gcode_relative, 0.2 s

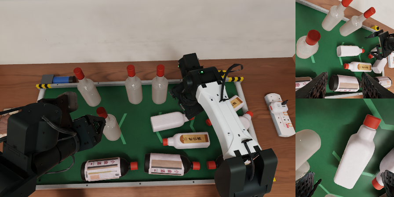R 409 -155 176, 18 11 -98, -83 -52 -21, 81. L 261 104 379, 65 -37 -67, 5 -86 51, 43. Camera 78 -37 843, 48 1 -88, -1 -100 -2

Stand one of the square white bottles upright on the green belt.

T1 G91 G1 X-3.7 Y-0.4 Z-6.4 A1.7 B4.8 C-4.4 S80.1
T2 G91 G1 X0.0 Y0.0 Z0.0 A0.0 B0.0 C0.0 S44.2
